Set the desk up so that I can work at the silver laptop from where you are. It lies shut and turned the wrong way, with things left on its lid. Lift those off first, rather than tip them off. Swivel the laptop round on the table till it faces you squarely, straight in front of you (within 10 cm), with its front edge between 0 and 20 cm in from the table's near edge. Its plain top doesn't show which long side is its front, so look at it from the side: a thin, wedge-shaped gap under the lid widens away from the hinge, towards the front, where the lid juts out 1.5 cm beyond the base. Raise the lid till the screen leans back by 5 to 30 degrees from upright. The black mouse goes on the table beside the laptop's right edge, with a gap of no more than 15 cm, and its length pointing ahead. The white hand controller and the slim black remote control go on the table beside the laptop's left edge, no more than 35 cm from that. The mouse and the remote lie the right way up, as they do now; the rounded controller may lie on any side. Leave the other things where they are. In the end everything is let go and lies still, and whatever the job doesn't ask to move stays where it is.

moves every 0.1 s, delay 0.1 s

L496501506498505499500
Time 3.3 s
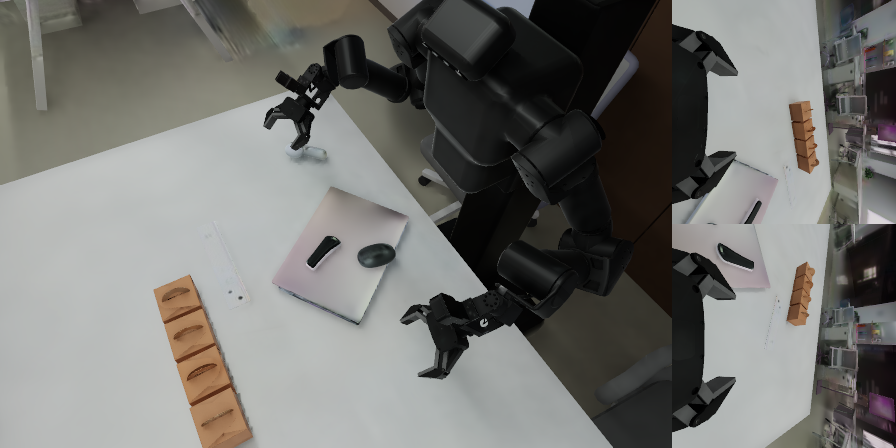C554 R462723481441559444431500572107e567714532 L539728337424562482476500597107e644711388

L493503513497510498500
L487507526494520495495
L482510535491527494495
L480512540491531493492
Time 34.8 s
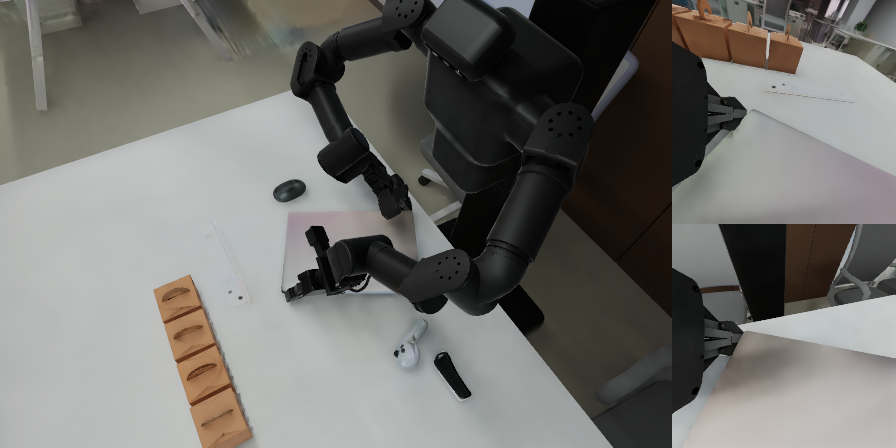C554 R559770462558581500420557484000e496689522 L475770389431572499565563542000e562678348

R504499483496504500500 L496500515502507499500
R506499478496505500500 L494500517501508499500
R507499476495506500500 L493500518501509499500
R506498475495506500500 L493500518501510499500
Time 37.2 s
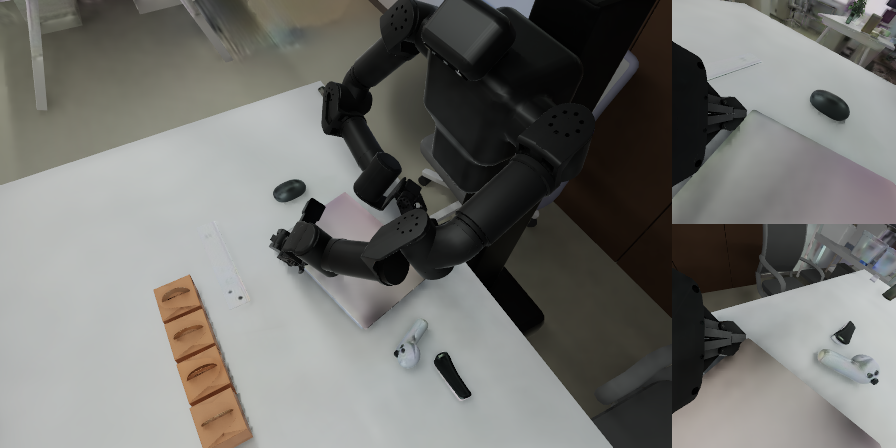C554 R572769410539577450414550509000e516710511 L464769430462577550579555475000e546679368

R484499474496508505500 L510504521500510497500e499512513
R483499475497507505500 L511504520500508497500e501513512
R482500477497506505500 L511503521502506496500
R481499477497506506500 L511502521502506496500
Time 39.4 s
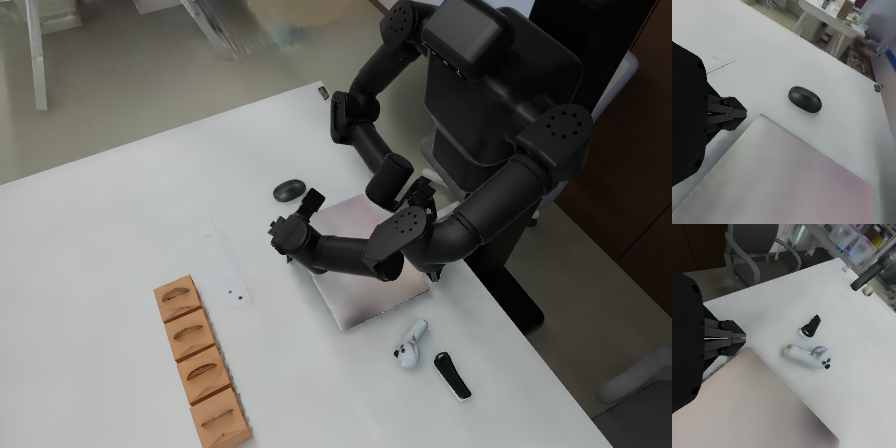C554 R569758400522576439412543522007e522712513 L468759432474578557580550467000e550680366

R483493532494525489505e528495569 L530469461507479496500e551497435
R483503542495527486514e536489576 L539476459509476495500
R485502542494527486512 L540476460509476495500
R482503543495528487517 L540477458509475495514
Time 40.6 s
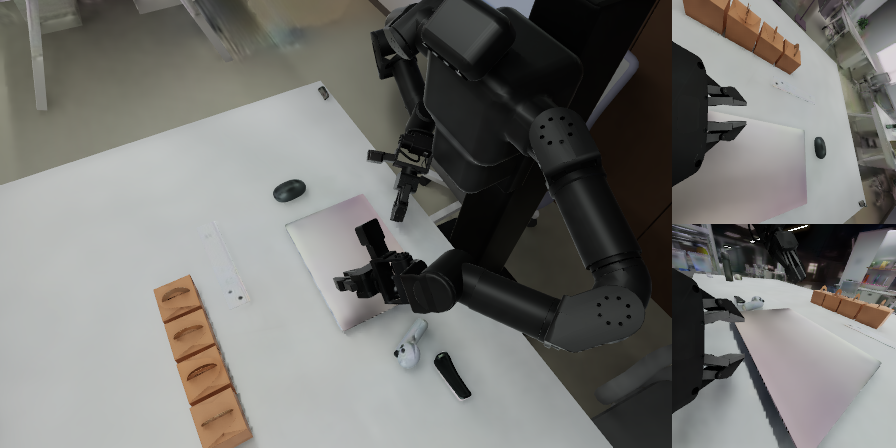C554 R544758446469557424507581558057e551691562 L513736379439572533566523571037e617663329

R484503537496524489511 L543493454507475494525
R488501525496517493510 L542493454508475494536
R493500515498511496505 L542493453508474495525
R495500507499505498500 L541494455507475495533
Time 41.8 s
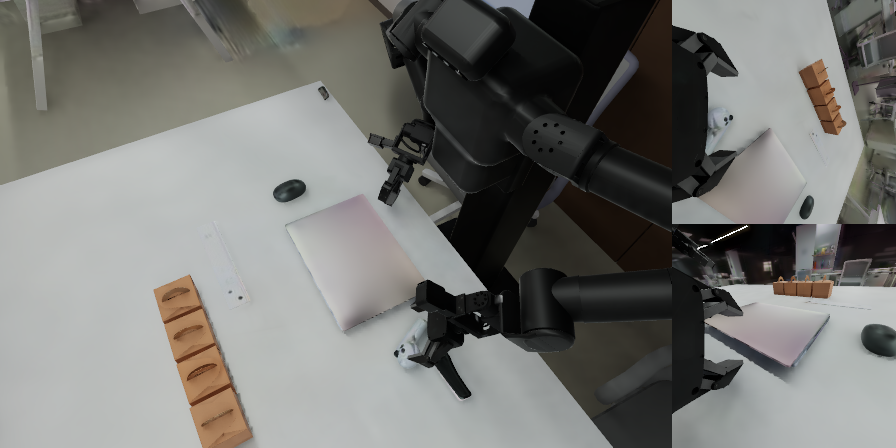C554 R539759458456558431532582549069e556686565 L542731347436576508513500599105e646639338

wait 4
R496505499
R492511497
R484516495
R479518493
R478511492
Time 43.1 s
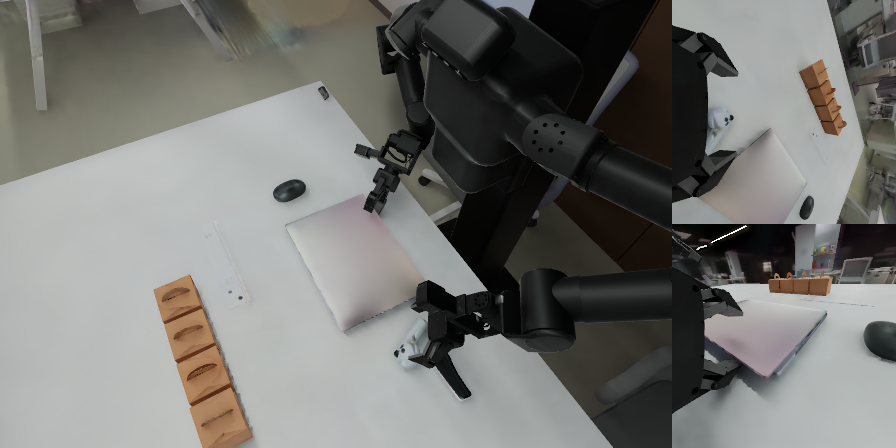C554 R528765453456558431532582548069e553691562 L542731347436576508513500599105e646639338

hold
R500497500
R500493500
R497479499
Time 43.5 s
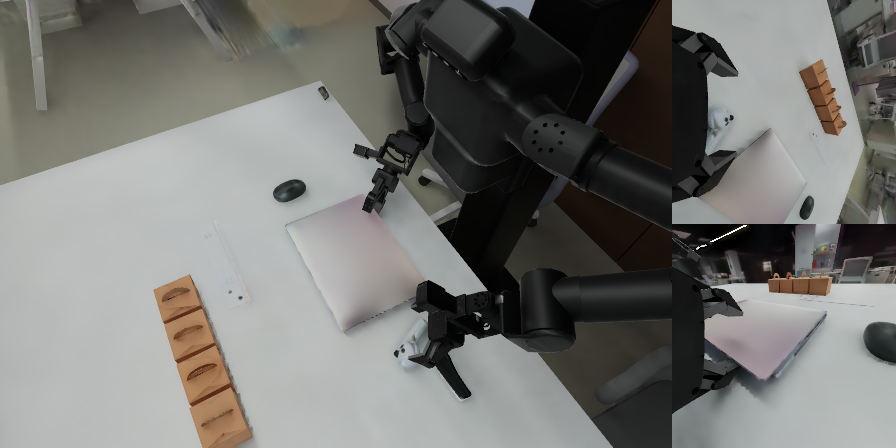C554 R528765453457559431532581549070e552690563 L542731347436576508513500599105e646639338

R495467498
R490453495e497486509
R486446493e496486509
R480443490
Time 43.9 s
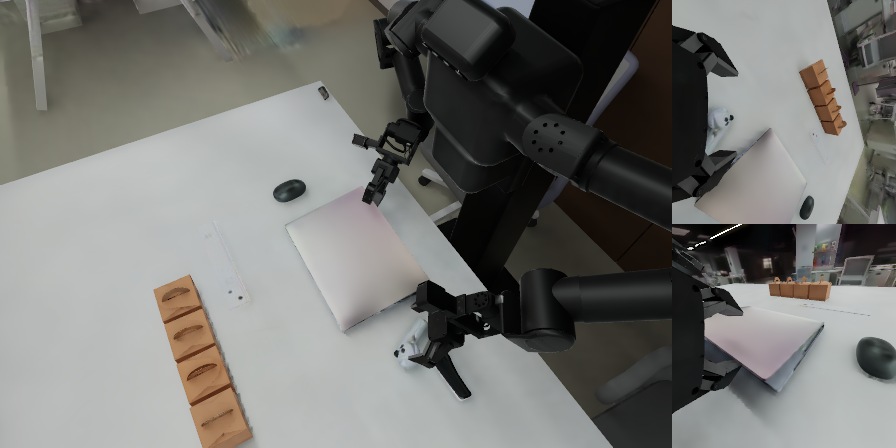C554 R526750453458560432533580550071e550686565 L542731347436576508513500599105e646639338

R476443488498501502500
R471445485498501503500
R467446484497501503500
R463449482497500503500
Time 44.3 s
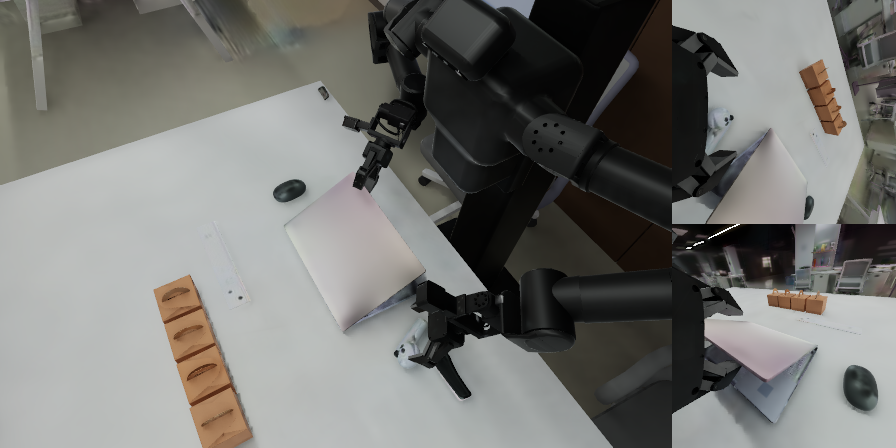C554 R518731448458561433534580550071e545685565 L542731347436576508513500599105e646639338

R460451480497500503500
R455455479497501504500e484520483
R453458478497501504500e483524478
R450463477498501504500
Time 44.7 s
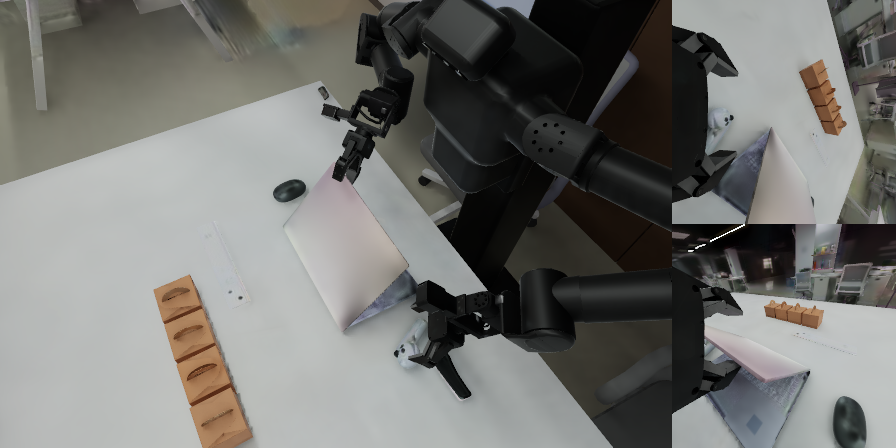C554 R504717441459561432534579550071e537690559 L542731347436576508513500599105e646639338

R447466477498501504500
R445473476498502504500
R444478476498502504500e475520465
R445486476499501503500e477517465
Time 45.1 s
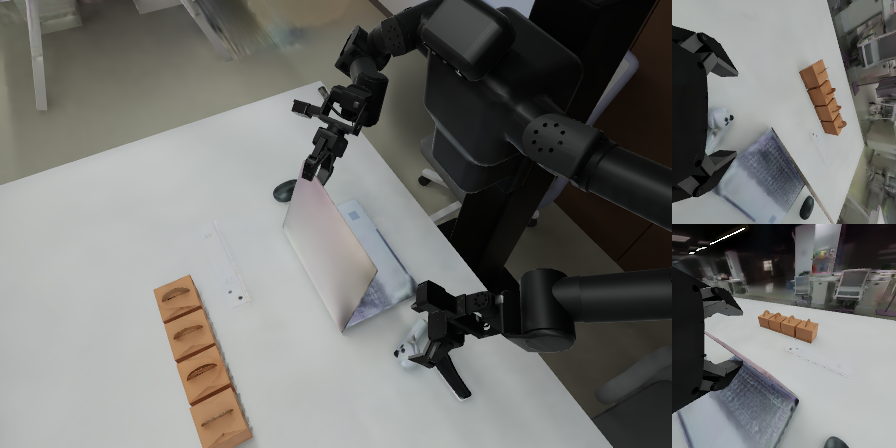C554 R485708431458559431532581550071e527698548 L542731347436576508513500599105e646639338

R445491477
R450497480
R455500483
R462503485
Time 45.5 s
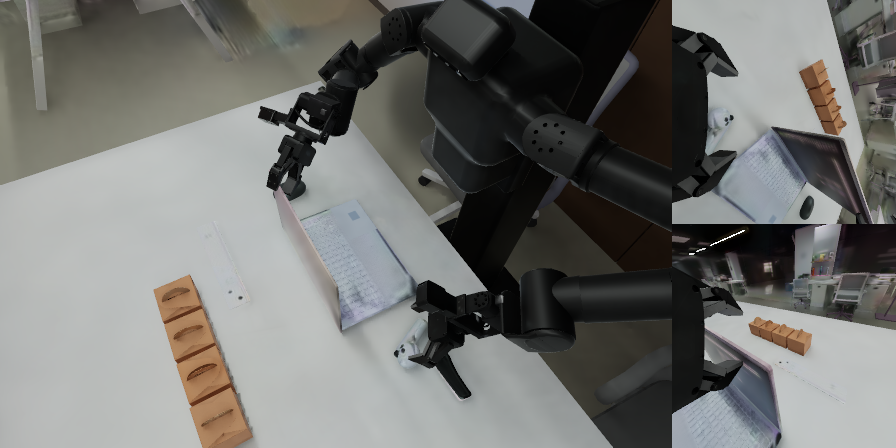C554 R466707422457558431531581549071e519702536 L542731347436576508513500599105e646639338

R467505486
R478505490e494504485
R485504493e498504489
R492502497
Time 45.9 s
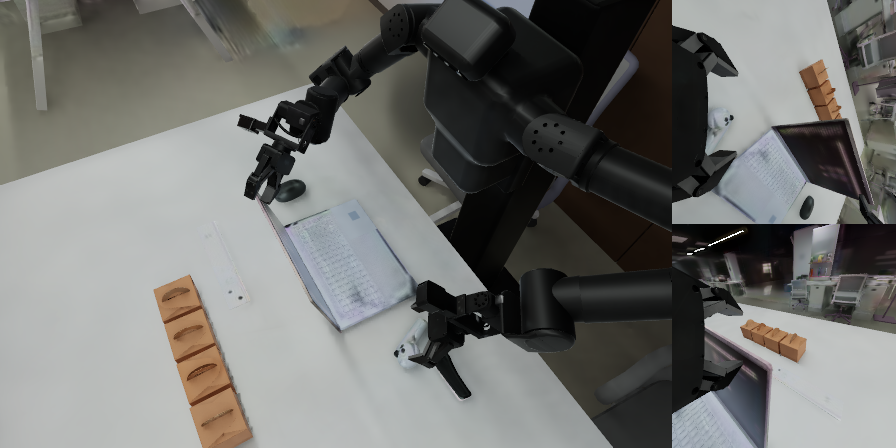C554 R458708418457558431531581549071e515703531 L542731347436576508513500599105e646639338

R496500500
hold
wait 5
R504497509
R511495518
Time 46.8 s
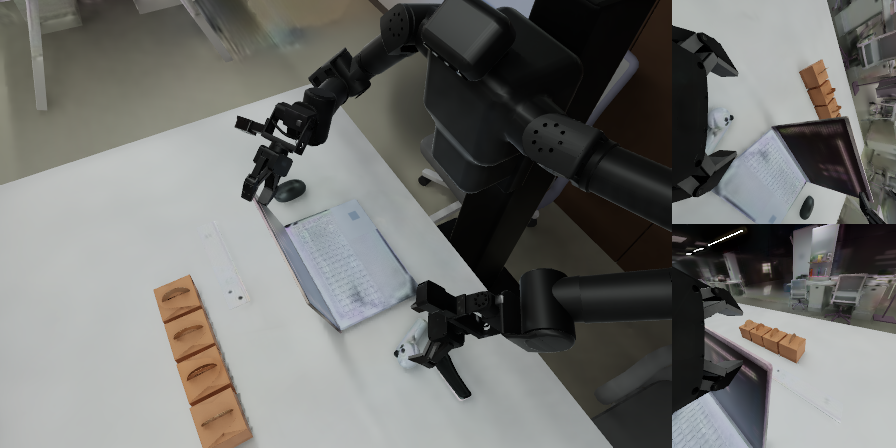C554 R457708419456558431531582549071e516702533 L542731347436576508513500599105e646639338

R522496534
R528497547
R525508555500500499518
R520519558501500499518e545466559
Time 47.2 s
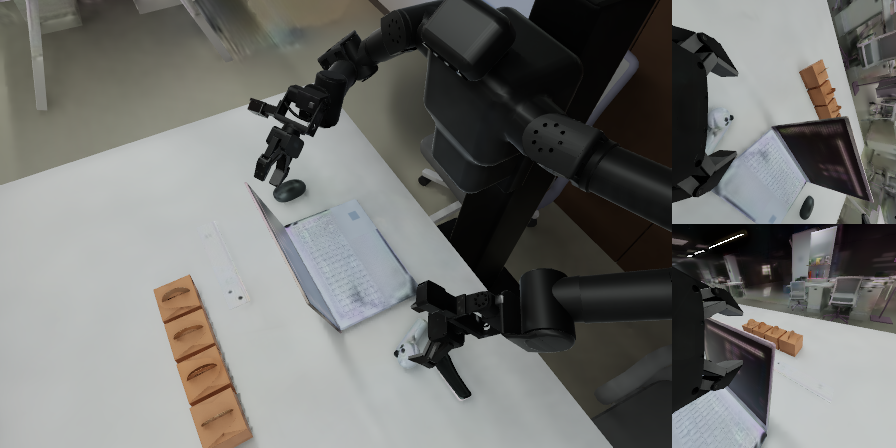C554 R465705435455556430530583547075e525695548 L542731347436576508513500599105e646639338

R518526557502500499527e548465551
R516525554502500499518
R513520540502500498515
R509514527502500498508
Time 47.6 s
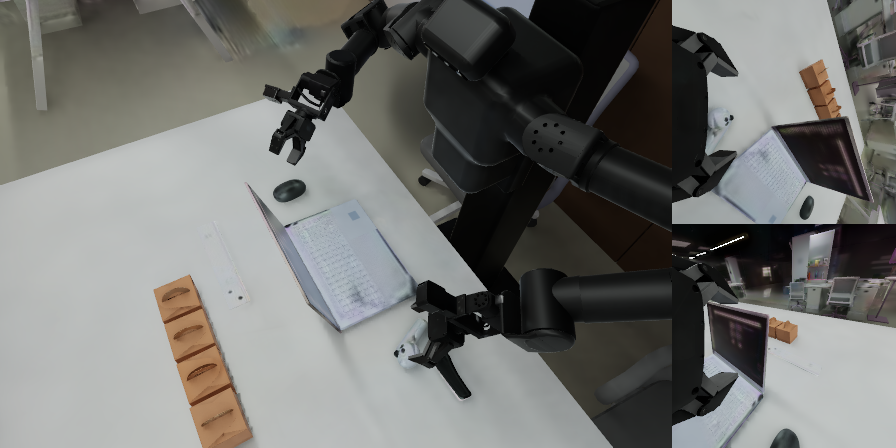C554 R470713455455557431530582548103e540684564 L542731347436576508513500599105e646639338

R505507512
R503504505
R502502500
R502501499
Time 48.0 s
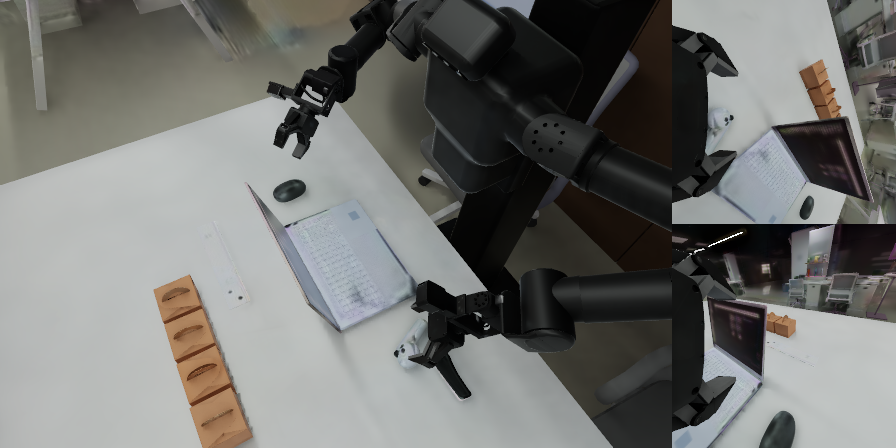C554 R471715458456558431531582549106e545682567 L542731347436576508513500599105e646639338

R502501499
R502501499
R502501499
R502501499
R502501500
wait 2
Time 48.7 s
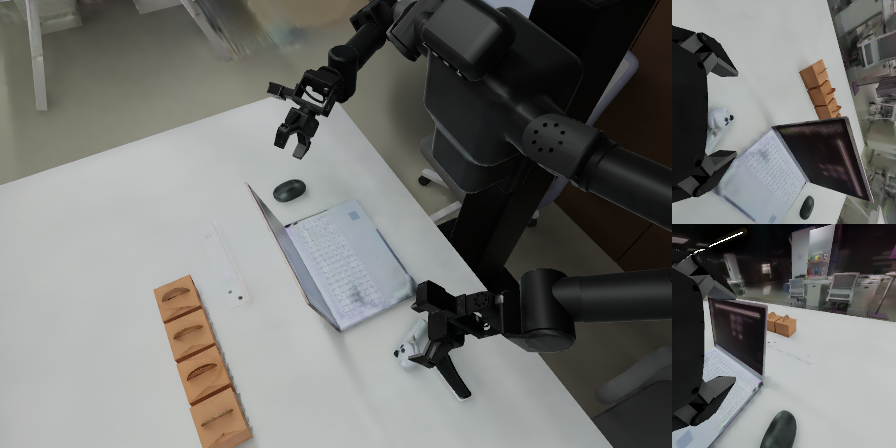C554 R471715458456558431531582549106e545682567 L542731347436576508513500599105e646639338

hold
hold
hold
hold
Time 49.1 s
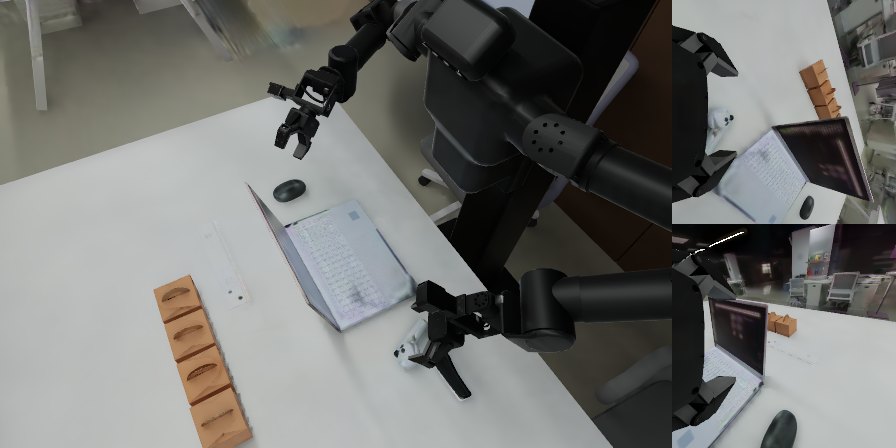C554 R471715458456558431531582549106e545682567 L542731347436576508513500599105e646639338

hold
hold
hold
hold
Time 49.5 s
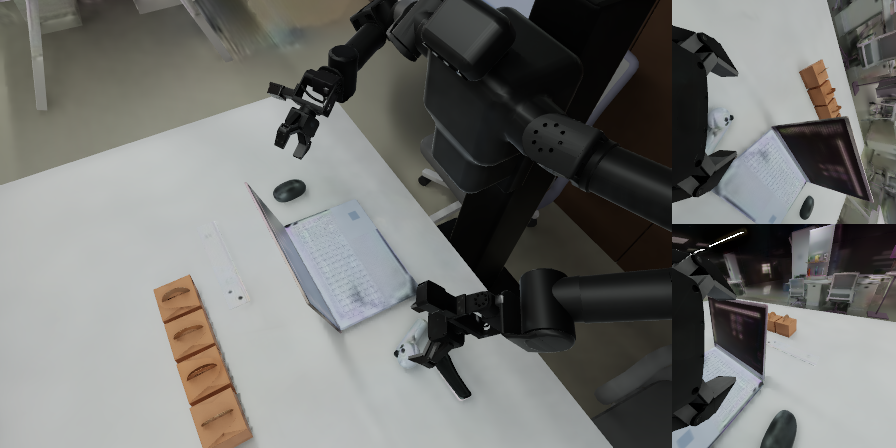C554 R471715458456558431531582549106e545682567 L542731347436576508513500599105e646639338

hold
hold
hold
hold
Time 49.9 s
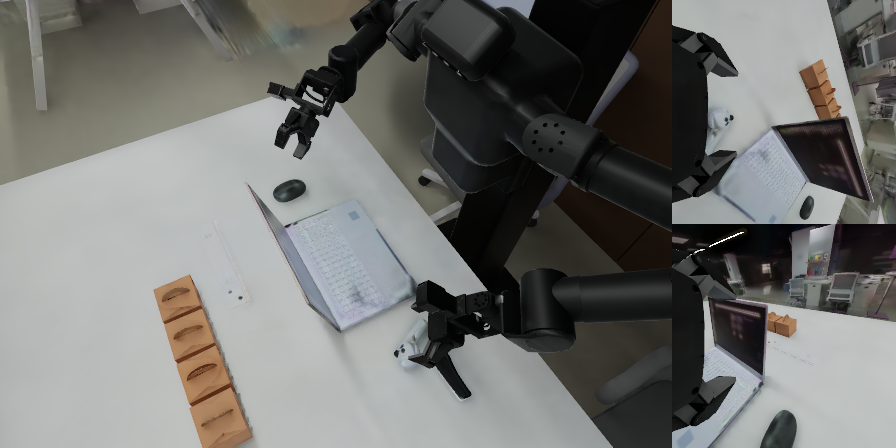C554 R471715458456558431531582549106e545682567 L542731347436576508513500599105e646639338

done
